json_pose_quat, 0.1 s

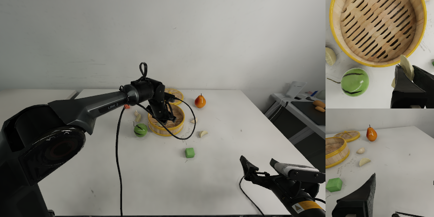R 171 -313 138, 92 -7 -38, -9 -99 -5, 100. L 367 20 126, 20 -17 -96, -56 -83 3, 19. Camera 19 32 529, 74 -2 -68, -1 -100 2
{"right": {"position": [0.171, -0.313, 0.138], "rotation": [0.006, 0.829, -0.052, 0.556], "gripper": 0.100}, "left": {"position": [0.367, 0.020, 0.126], "rotation": [0.053, 0.949, -0.286, 0.122], "gripper": 0.019}}

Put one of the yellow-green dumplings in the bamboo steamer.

{"left": {"position": [0.409, 0.021, 0.107], "rotation": [0.035, 0.969, -0.231, 0.085], "gripper": 0.000}}
